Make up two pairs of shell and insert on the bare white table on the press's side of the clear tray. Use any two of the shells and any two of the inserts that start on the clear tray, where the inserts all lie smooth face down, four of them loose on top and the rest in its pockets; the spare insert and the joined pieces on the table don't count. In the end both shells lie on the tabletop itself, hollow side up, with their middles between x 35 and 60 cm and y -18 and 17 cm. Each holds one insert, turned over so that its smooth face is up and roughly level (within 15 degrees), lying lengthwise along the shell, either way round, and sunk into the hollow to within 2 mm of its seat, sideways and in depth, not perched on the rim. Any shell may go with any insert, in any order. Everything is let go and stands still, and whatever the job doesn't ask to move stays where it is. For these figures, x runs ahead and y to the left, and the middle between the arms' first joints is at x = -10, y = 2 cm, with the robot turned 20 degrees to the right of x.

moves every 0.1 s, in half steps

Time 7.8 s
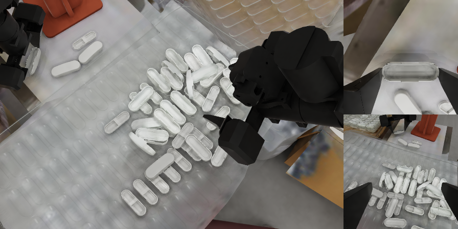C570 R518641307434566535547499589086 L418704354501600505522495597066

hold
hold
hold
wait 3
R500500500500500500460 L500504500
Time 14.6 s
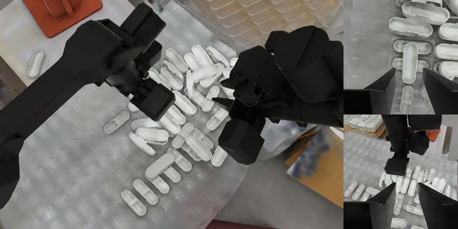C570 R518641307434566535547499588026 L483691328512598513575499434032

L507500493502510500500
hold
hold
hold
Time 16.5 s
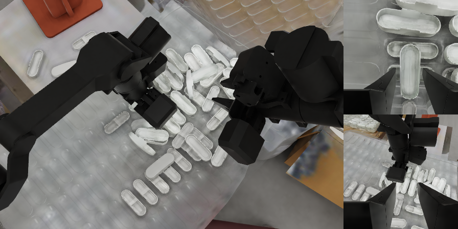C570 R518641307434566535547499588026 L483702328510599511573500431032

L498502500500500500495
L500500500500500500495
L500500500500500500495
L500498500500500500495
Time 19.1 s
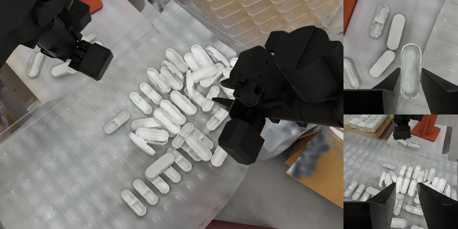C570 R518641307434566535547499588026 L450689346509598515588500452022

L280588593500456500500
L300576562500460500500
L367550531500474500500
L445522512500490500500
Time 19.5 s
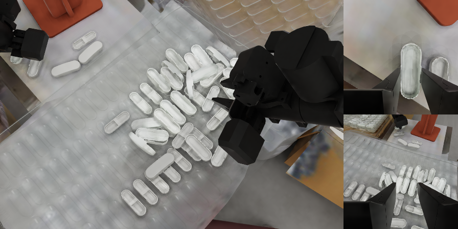C570 R518641307434566535547499588026 L410705361504598517598500478022

L493504503
L506500501
hold
hold
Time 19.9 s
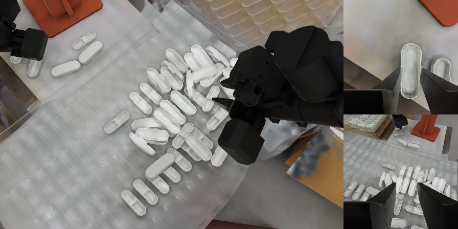C570 R518641307434566535547499588026 L411705361504598517597500477022

hold
hold
L500508500
L502514500
L500512498
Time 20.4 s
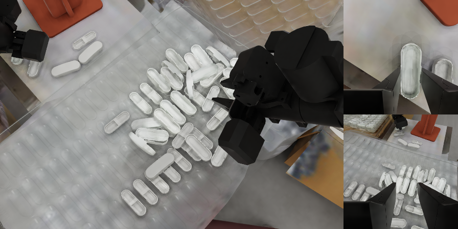C570 R518641307434566535547499588026 L411706361504598517597500477022

L500510500
L500508500
L500506500
hold
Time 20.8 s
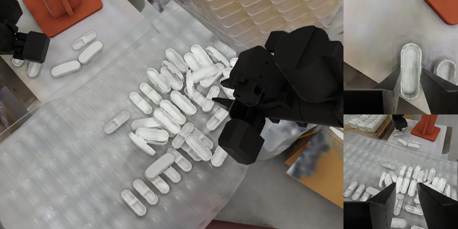C570 R518641307434566535547499588026 L411708361504598517597500477022

L500502500500500500515
L500502500500500500515
L500500500500500500508
hold
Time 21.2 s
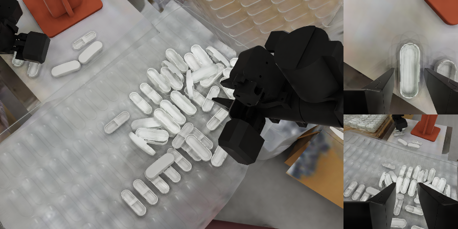C570 R518641307434566535547499588026 L411708361504598517597500477036

hold
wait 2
L500472500
L500446498
L500458500
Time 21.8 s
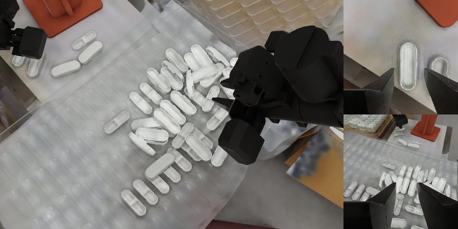C570 R518641307434566535547499588026 L411702361504598517597500477036

L500482500
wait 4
R500502502498502500500
R496508507492506498500
R493518513485512495500
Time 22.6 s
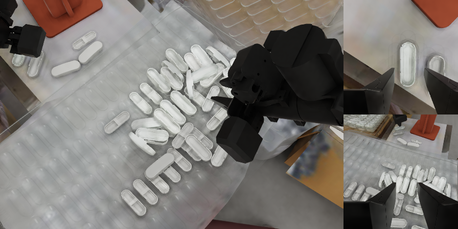C570 R517642308436568535549501587026 L411701361504598517597500477036

R490530518475522493500
R489538524467528489500
R488548528463534489500
R489556535460540486500
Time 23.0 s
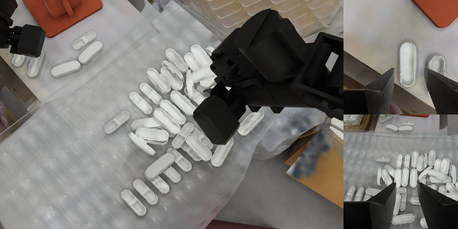C570 R515650313448580531566515573026 L411701361504598517597500477036

R491562535458546484500
R495566538456552483500
R497570536457554481500
R501574537459558480500
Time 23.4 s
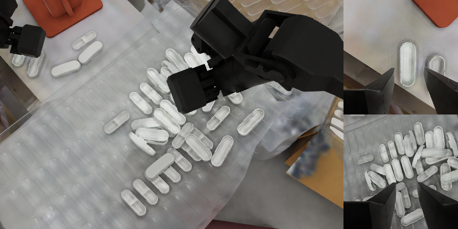C570 R514664321469593521590521539026 L411701361504598517597500477036

R505576536462560478500
R508576532464560477500
R513576529466560475500
R515572525472556476500
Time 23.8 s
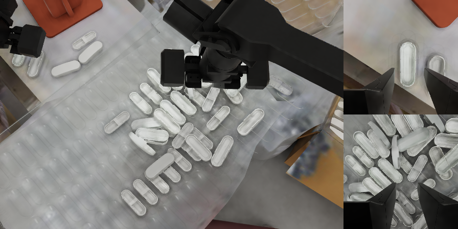C570 R516677326488599508599512501026 L411701361504598517597500477036

R516566522476552477500
R515558517480548478500
R514550513483542480500
R515542509487534483500
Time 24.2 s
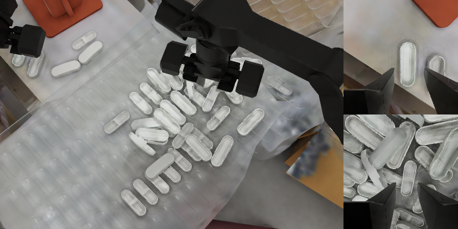C570 R519690330506600494593492464026 L411701361504598517597500477036

R511530506491524486500
R507518505496514491500
R502506502498506498500
hold
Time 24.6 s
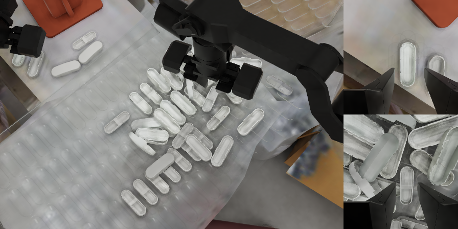C570 R521693331511599491589486457026 L411701361504598517597500477036

hold
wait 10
R501504496497502504500
R499508494493502507500
R498512491493504507500
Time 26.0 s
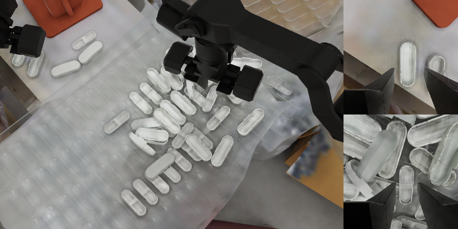C570 R521695330508599487589487456026 L411701361504598517597500477036

R497516493495502507500
R499520496
R500518498
R502516500
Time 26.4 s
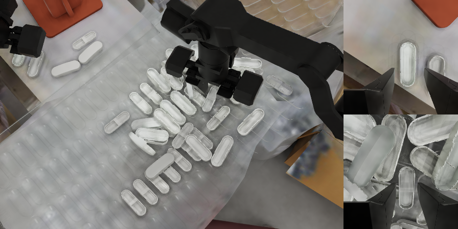C570 R521699329505599485589488455026 L411701361504598517597500477036

R500514500
R500508500
hold
R500502498498500498495
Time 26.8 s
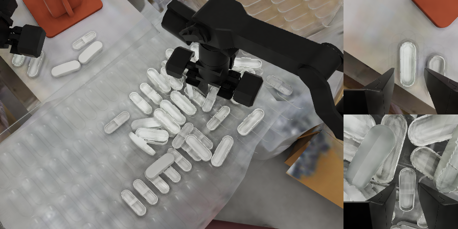C570 R521699329505599486589489455025 L411701361504598517597500477036

R500504500498500498495
R500502502500500500495
R498502502502500500495
R500502500500500500495
